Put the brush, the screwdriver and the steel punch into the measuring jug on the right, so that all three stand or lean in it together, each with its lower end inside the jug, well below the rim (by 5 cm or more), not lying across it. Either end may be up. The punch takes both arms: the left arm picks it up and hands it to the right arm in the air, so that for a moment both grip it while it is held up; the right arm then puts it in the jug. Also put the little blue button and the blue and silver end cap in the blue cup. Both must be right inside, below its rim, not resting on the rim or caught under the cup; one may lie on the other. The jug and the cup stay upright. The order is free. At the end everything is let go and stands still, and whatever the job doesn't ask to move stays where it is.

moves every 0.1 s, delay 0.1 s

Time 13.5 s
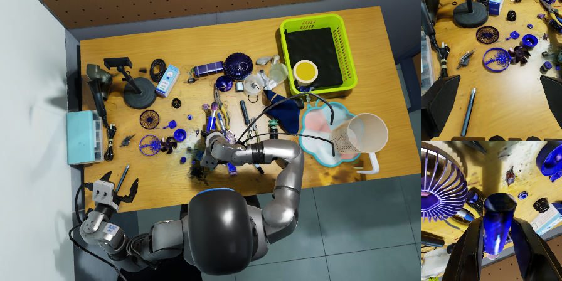C581 R499716293478585548408465519025e555675267 L434695255523557579597496475082e443694194

R515464519511513519490
R518465520511514519490
R518465519511513519490e522493490
R519466519511513519490e521492489
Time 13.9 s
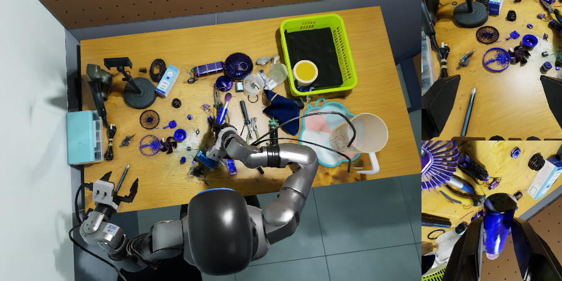C581 R506706299471573561421445528025e564674263 L434695255523557579597496475082e443694194

R520467518510513518490
R521471515509514518490
R522470516510514518490
R523470515511514518490
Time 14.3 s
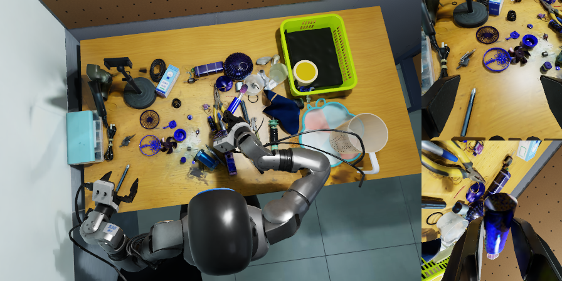C581 R514698305469560574439428534025e571673259 L434695255523557579597496475082e443694194

R525469516511515517490
R525471514511515517490
R526472513511515517490
R528473511511515516490
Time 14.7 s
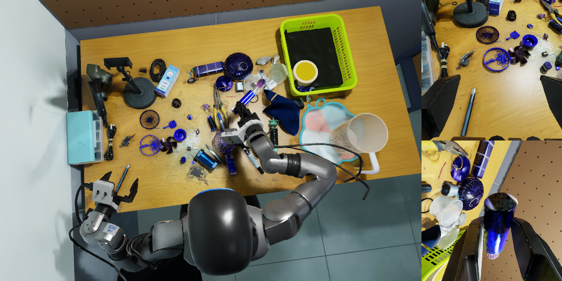C581 R523690310473546585461414534025e574674254 L434695255523557579597496475082e443694194

R529473510511516516490
R530474509512516516490
R531475508512516516490
R532476506512516515490
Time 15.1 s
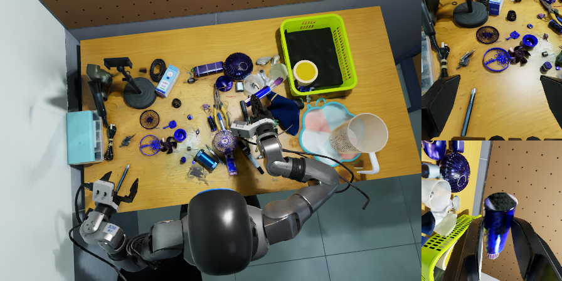C581 R534683313484532594483406529025e576676250 L434695255523557579597496475082e443694194

R532477504512516515490
R533478503512516515490e499515490
R534480501512517514490e498517489
R536478500514517513490
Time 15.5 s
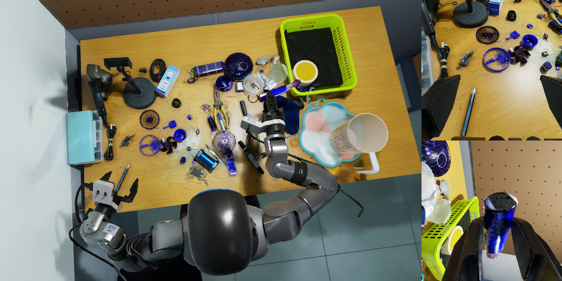C581 R544679314498520598505402520025e576680246 L434695255523557579597496475082e443694194

R539478498514518512490
R538481496513518512490
R538482494513518512490
R539484492513518512490
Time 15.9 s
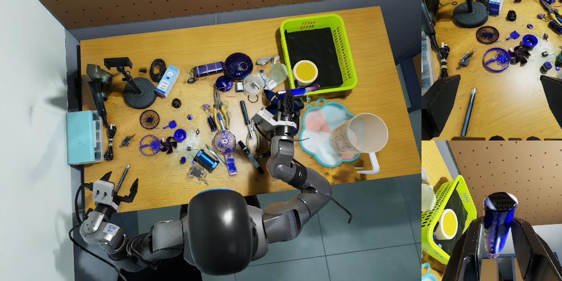C581 R556674313517508598523403504025e575686243 L434695255523557579597496475082e443694194

R540486490513518512490e490519490
R539486489513518512490e487520491
R539487488513518511490
R539487488512518509490
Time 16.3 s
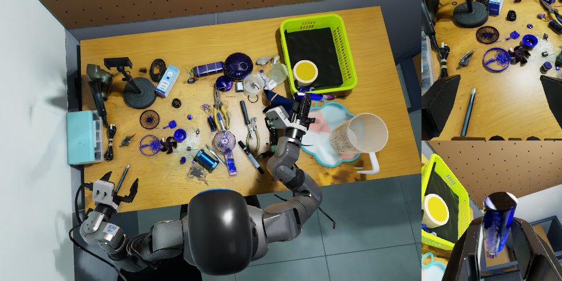C581 R569672310537501593537408486025e571692240 L434695255523557579597496475082e443694194

R538490486512518510490
R538492485511518511490
R536494485511518511490
R534495486511517511490e480512504
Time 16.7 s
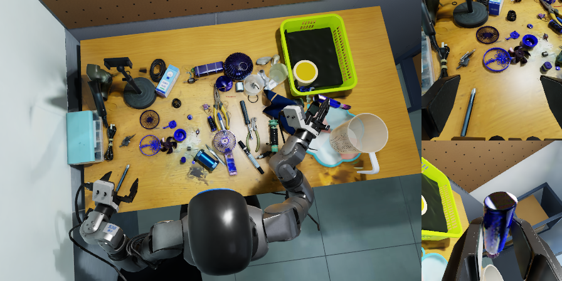C581 R582670306557495582543417465025e566696240 L434695255523557579597496475082e443694194

R531497487511517512490e478511508
R530493486511518510490
R526492488511517509490
R523495489510517510490
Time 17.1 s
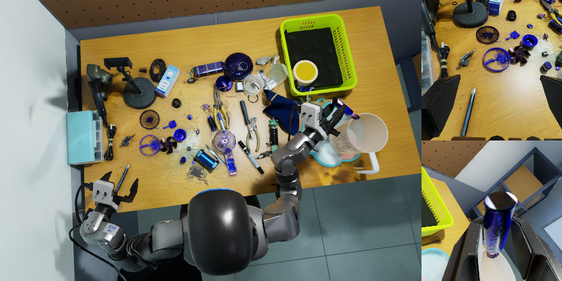C581 R592669302573495568546430446025e559698244 L434695255523557579597496475082e443694194

R519496493510516511490
R517495496510516512490e475494526
R517494499510514511490e477491526
R517492499508513508490
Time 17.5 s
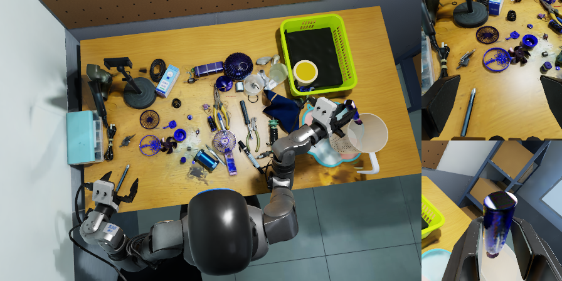C581 R599668300585501552544446429025e553696251 L434695255523557579597496475082e443694194

R516489499506510504490
R508493503504505503490
R505494504503502502490
R504492504503501501490
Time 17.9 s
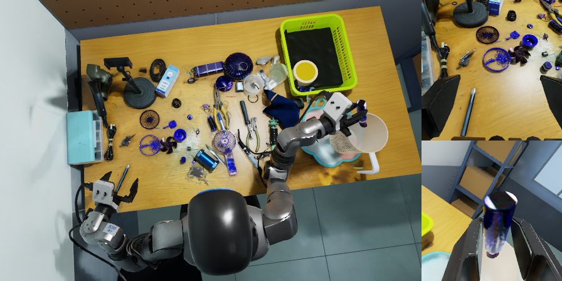C581 R604667299591504541538452421025e550693257 L434695255523557579597496475082e443694194

R504491505
R504490505503500500490
R503490506503500500490e495493508
R503490506503500500490e494493508
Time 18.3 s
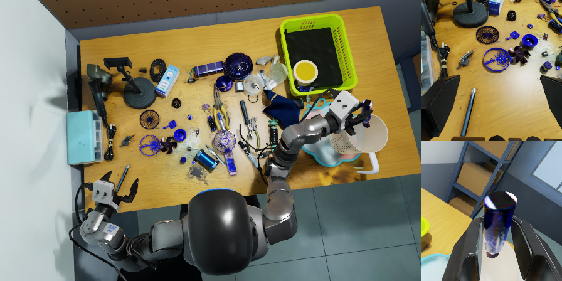C581 R607666299592507539538456419025e550691259 L434695255523557579597496475082e443694194

R501491504
R499492502
R496491503501499497490
R496491504501498497490
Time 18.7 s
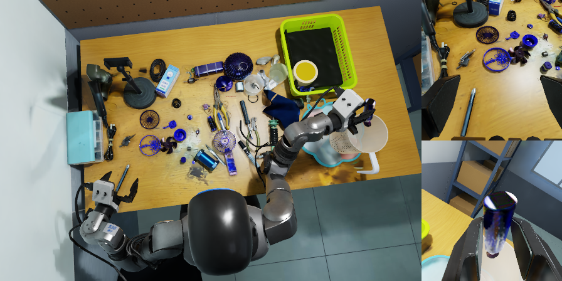C581 R609666299592507538537456418025e549690260 L434695255523557579597496475082e443694194

R496491504501498497490
R496491504502498497490
R495491504502498497490
R495491504502498497490
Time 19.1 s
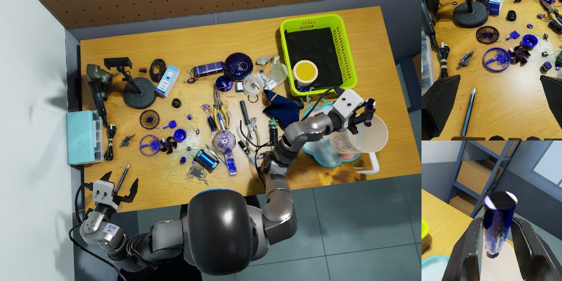C581 R609666299593507537536456418025e549690260 L434695255523557579597496475082e443694194

R495492504501498498490
R495491504501498497490
R495491504501498497490
R495491504501498497490
R495491504501498497490
R495491504501498497490
R495491504501498497490
R495491504501498497490
R495493504501498498490
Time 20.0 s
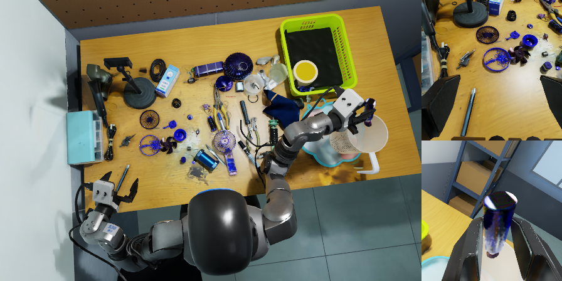C581 R608665300592506538537456418025e549690260 L434695255523557579597496475082e443694194

R497495502
R499497501
R499498500
R499498500
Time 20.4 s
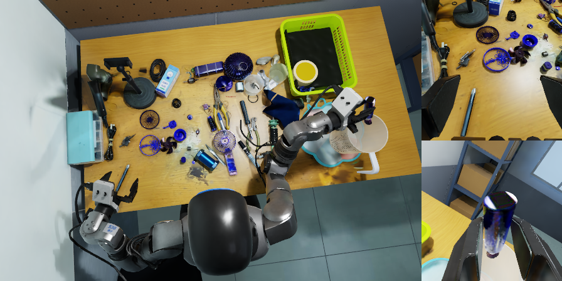C581 R608664300592505539537456418025e549689260 L434695255523557579597496475082e443694194

R500498500
R500498500
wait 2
R505504500499500502490e502499500
R520519498496501509490e510496501
R538542493492503521490e519492501
R548564488492503533490e527487501
R546579484495503543490e530484499
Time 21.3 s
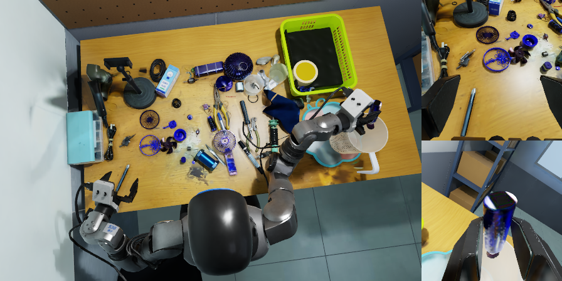C581 R619674297591525534541457420025e555687260 L434695255523557579597496475082e443694194

R533579484502501548490e530482498
R517571487508499547490e528482496
R504554493512499540490e523485495
R497534499510498528490e515490496
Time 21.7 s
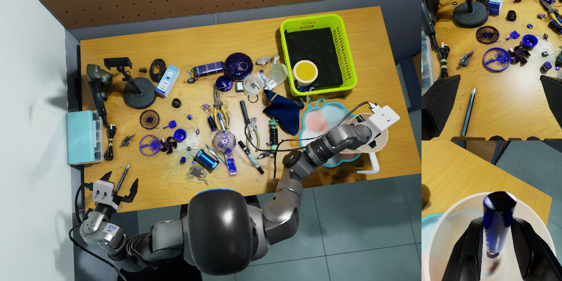C581 R629697291567566534554487417025e564681260 L434695255523557579597496475082e443694194

R496516503507498515490e507494498
R497506503503499506490
R499501502
hold
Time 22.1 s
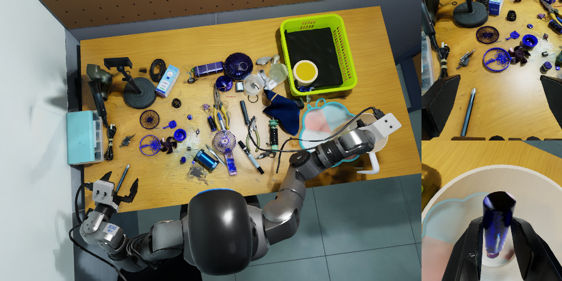C581 R627702291558572538556499417025e566679259 L434695255523557579597496475082e443694194

hold
hold
hold
hold
hold
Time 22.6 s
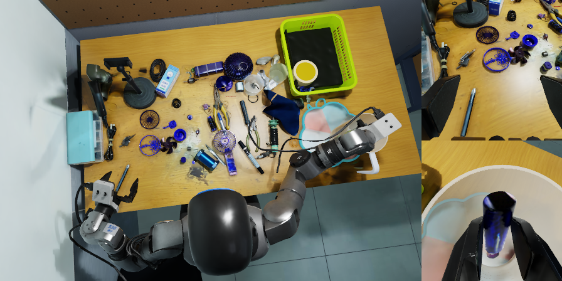C581 R627702291558572538556499417025e566679259 L434695255523557579597496475082e443694194

hold
hold
hold
R500500500500500499514
R500500500500500499510
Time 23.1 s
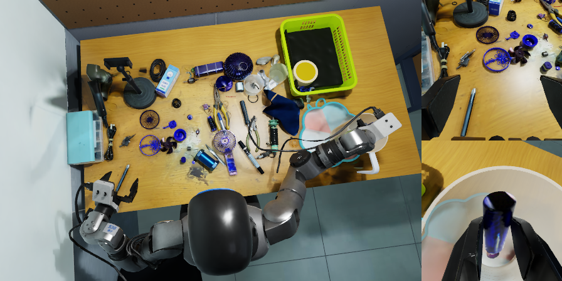C581 R627702292558572539556500417026e566679259 L434695255523557579597496475082e443694194

R500500500500500499507
R499502500
R499502500
R499502500
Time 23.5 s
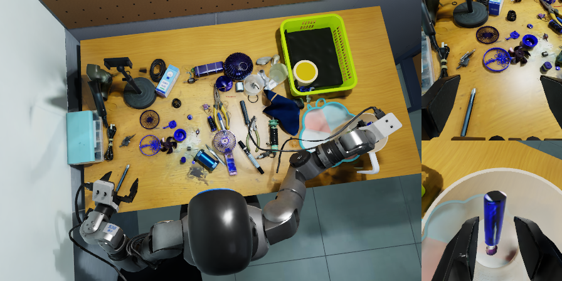C581 R628701291558571539556499417034e567678259 L434695255523557579597496475082e443694194

R492479496
R486457492
R485459493498497498500
R489474497497496495500
R490489507496491490500
